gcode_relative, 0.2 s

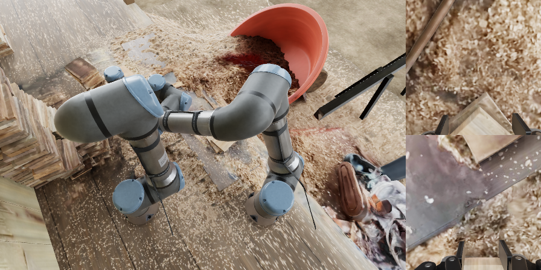R 423 208 13, 0 4 -100, -100 -5 0, 44. L 458 367 12, -2 -3 -100, 74 -68 0, 78. Camera -181 16 984, 48 -2 -88, 1 -100 2

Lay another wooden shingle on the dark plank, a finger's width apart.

T1 G91 G1 X-0.2 Y3.2 Z-0.2 A0.0 B0.0 C0.0 S44.6
T2 G91 G1 X0.0 Y0.0 Z0.3 A0.0 B0.0 C0.0 S62.0
